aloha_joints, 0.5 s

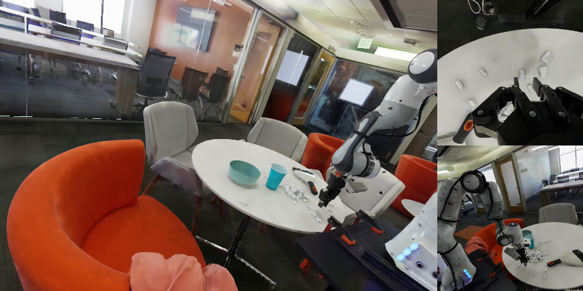R joints -23 35 2 -147 7 183 -30, 372 -154 52, -1 0 -100, 0 100 0, 34. Camera -75 892 558, 75 -56 -37, -48 -83 30
[-0.402, 0.617, 0.027, -2.567, 0.124, 3.193, -0.529, 0.39]

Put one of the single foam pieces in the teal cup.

[-0.419, 0.671, 0.034, -2.545, 0.120, 3.226, -0.540, 0.38]
